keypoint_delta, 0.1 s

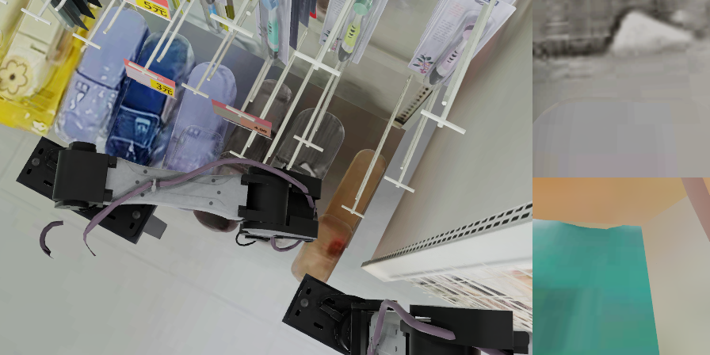R 510 680 50, 40 56 72, 87 2 -50, 94. L 41 1391 210, 25 84 47, 87 2 -50, 94. Camera 1477, 0 98 18, 100 0 0

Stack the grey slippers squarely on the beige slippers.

R500500500 L500508500478499513518500487
